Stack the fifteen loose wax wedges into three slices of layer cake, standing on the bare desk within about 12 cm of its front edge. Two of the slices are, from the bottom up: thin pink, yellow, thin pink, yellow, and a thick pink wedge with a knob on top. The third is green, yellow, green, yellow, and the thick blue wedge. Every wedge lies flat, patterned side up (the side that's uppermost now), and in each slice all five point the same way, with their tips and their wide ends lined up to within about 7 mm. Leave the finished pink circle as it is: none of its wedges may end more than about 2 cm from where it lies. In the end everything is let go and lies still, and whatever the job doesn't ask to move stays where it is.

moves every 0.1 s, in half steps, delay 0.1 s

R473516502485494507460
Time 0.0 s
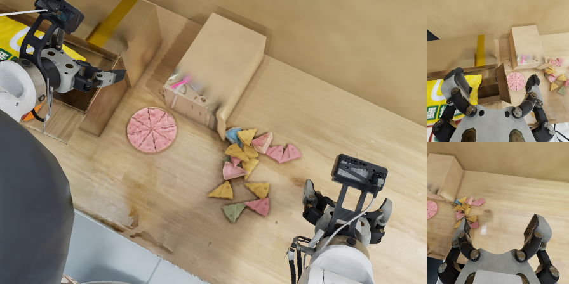C568 R555697307526558577595501468121e514691191 L450690367548556568582500443121e360677277

R448534506473488514460
R462518511485492509460
R466522509485494507465
R452538506477490509477
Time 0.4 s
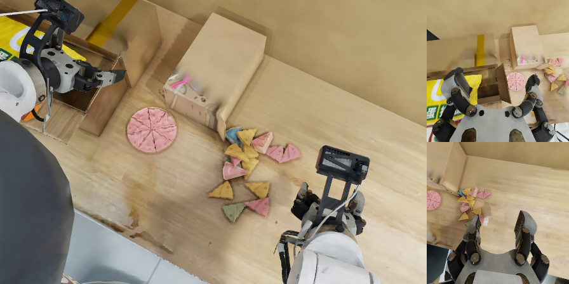C568 R548702308517569570596503473071e516691196 L450690367548556568582500443121e360677277

R454534509480490510490e527496526
R457536510478492511500e535494530
R455546507472488512500
R465532507482490509500
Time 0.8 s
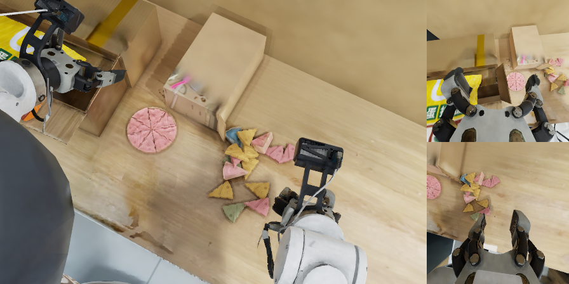C568 R538711309507581558597507478055e521690202 L450690367548556568582500443121e360677277

R467530508479492508500
R456544505470490512500e608458535
R478528506480492505500
R492526502480492503500
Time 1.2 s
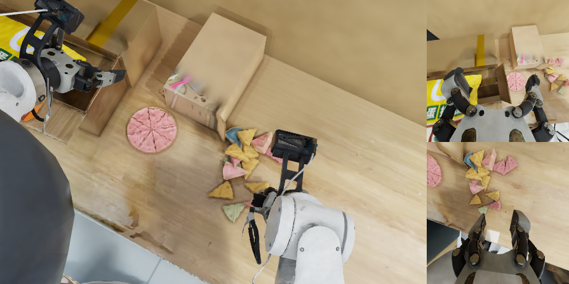C568 R529718310496590543598512483055e532686209 L450690367548556568582500443121e360677277

R476530503477492509500e569454544
R486526504479492504500e558458542
R493520504480492503500
R488520503480494505500
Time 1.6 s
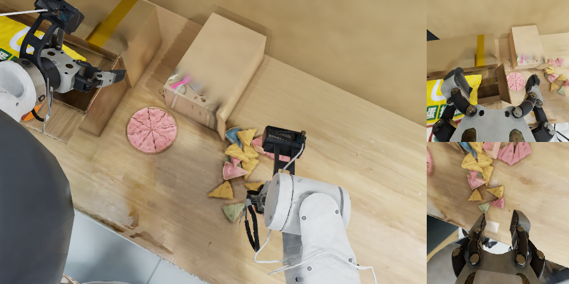C568 R525724310490595529598515486055e544679216 L450690367548556568582500443121e360677277

R492518502482496504500e532464541
R497512502486496504500e525468534
R502510503488496503500
R499512503486496504500
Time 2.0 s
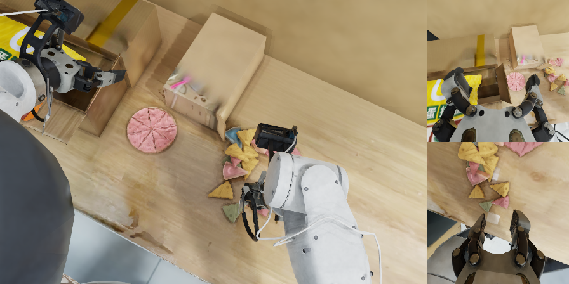C568 R523727310485597517598517488055e549673223 L450690367548556568582500443121e360677277

R495512503484496505500
R497512502486496504500
R499510503488496503500
R498506501491498501500e508480521
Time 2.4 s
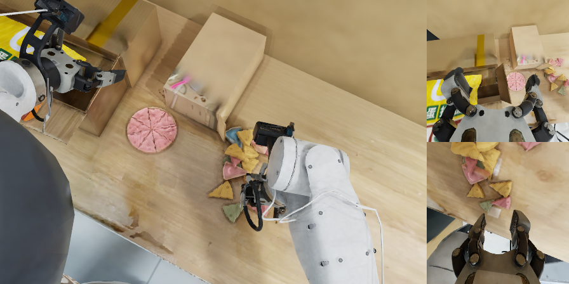C568 R522730310481598506597520489055e550669229 L450690367548556568582500443121e360677277

hold
R504498502
hold
hold
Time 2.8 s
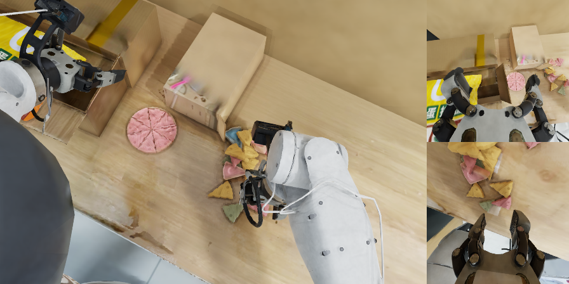C568 R522730310481598504597520489055e551667232 L450690367548556568582500443121e360677277

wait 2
R502504503
R503510505
R501512506
R501514506501500502500e516480507
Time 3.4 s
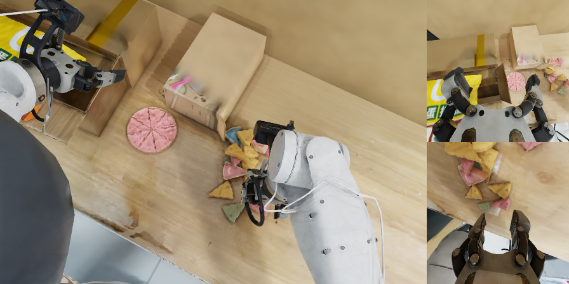C568 R523731311481598504597519488055e551666232 L450690367548556568582500443121e360677277

R501514506e519474507
R512510504
R504510502
R497512502
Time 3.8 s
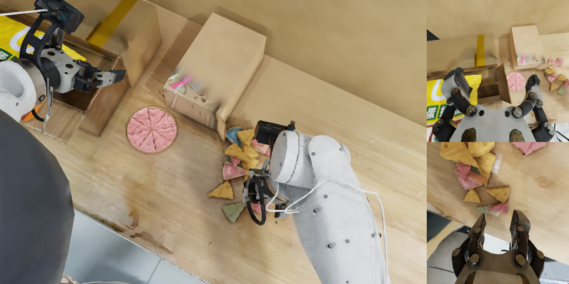C568 R523734312480598504597520488055e553663234 L450690367548556568582500443121e360677277

R494514501e509484506
R495512499e514478508
R504510500
R503512501
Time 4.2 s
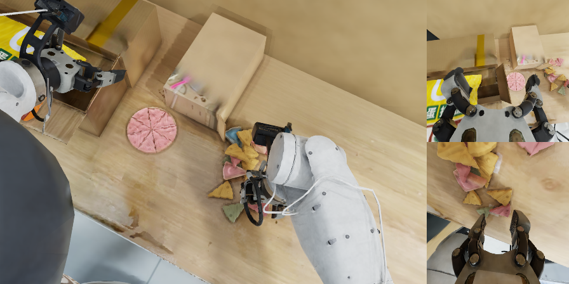C568 R522736312480598504597521489055e554662235 L450690367548556568582500443121e360677277

R497514499
R495514499
R495514499e506488506
R496512500e509484506
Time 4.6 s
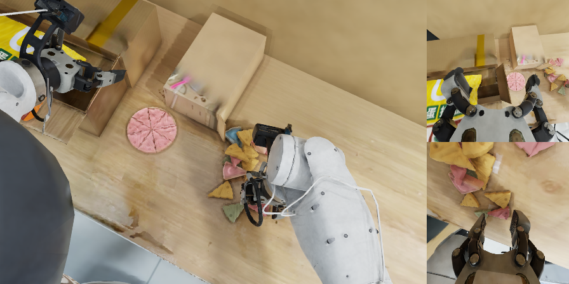C568 R522739312480598504597521488055e554661235 L450690367548556568582500443121e360677277

R503508501
R503506501
R497506499
R496508500
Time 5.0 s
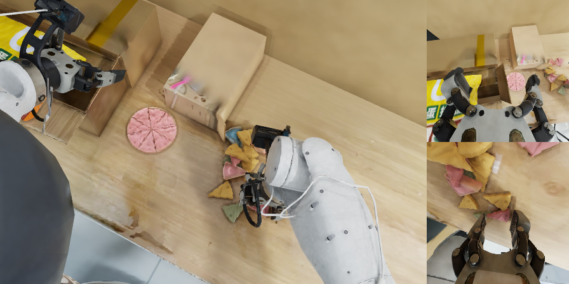C568 R522740312480598504597520488055e554660236 L450690367548556568582500443121e360677277

R496510500
R496510498e504492502
R500500500
R500500500
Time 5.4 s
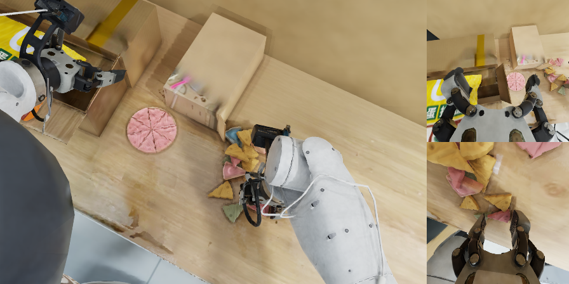C568 R522740313480598505597520488055e555659237 L450690367548556568582500443121e360677277

R495504499
R497502499
hold
R498502497501500502480
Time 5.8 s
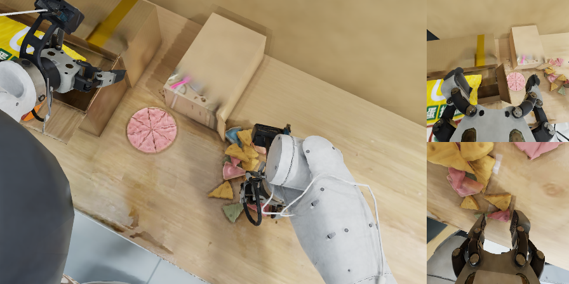C568 R522740313480598504597520488055e554659237 L450690367548556568582500443121e360677277

R498500492501500502480
R496500493500500500487
R496500498500500500492
R496500500500500500492
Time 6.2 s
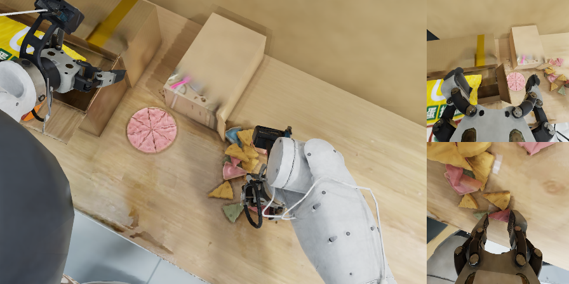C568 R522740312480598505597521488043e555659236 L450690367548556568582500443121e360677277

R497500499500500500492
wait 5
R498486501
R498470501
R490466492501484497490
R481472481500470496490
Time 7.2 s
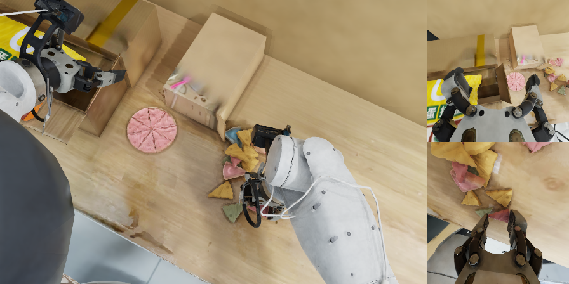C568 R521737311480598504597520490043e556658236 L450690367548556568582500443121e360677277

R472484470500464496490
R472490466501464495490e516470504
R471494464501464495490e516468507
R476494468500462493490
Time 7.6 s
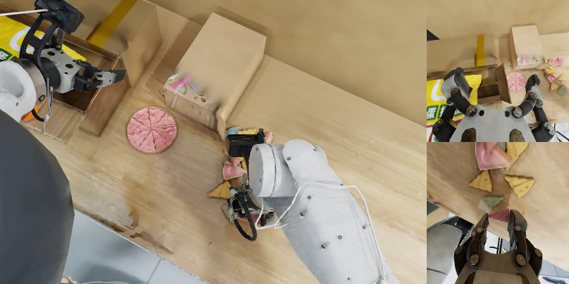C568 R516734305483598499598517514043e558655236 L450690367548556568582500443121e360677277

R475498471501464495490
R475498471501464495490
R476500472501464495490e506476513
R478500476503464493490e505472516
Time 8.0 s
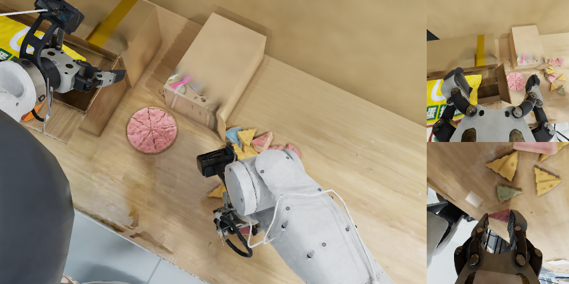C568 R511733299487599496591513539043e559652237 L450690367548556568582500443121e360677277

R482504478503464493490
R480508479504464495490
R483510480504464495490
R484510482502464496490e498478520
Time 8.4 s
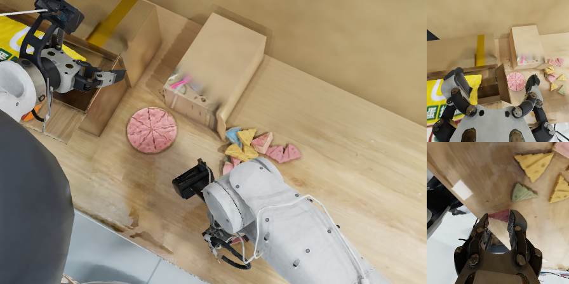C568 R507735294492600496579509561043e559649239 L450690367548556568582500443121e360677277

R489504490501478497490e498476520
R494502494502478496490
R491506494502472496490
R492506491502480496490
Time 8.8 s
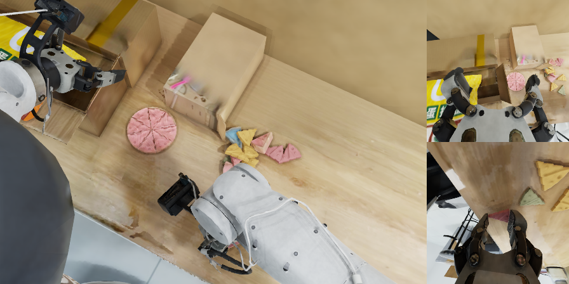C568 R505736292495600496565506575043e559646242 L450690367548556568582500443121e360677277

R494506494503478498490
R494506494503472498490e499480514
R496504493503478498490e498478515
R498504497502476496490
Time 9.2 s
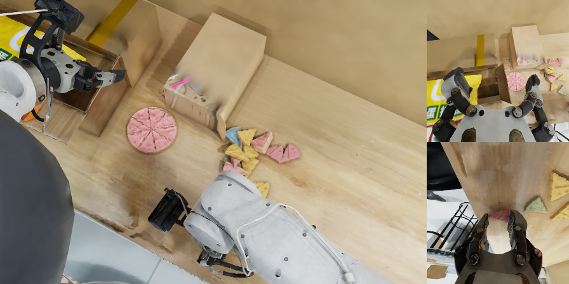C568 R503738290497600498552503585043e559644243 L450690367548556568582500443121e360677277

R498510497504468495490
R496506498503480498490
hold
hold
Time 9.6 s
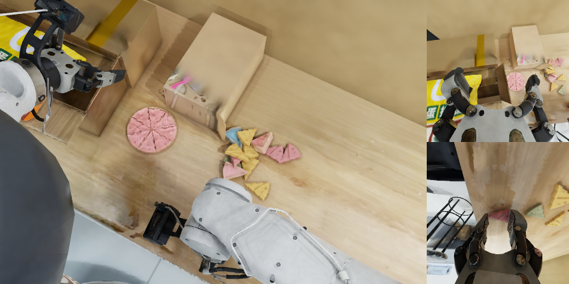C568 R503739289499600500538501592043e558643245 L450690367548556568582500443121e360677277

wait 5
R497504499499498498490
R493510500499498494490
R494510501
R496508500
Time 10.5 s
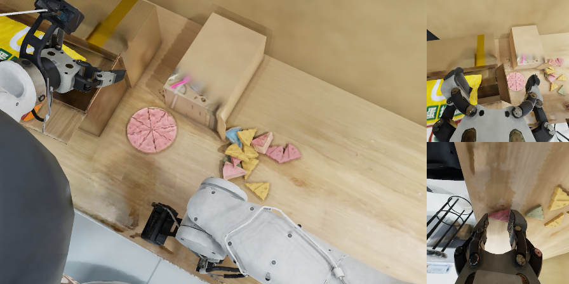C568 R502739290501600499537500593043e557643246 L450690367548556568582500443121e360677277

R503508501
R503506501500500500514
R501504502500500500513e498490508
R501502502500500500509e496490509
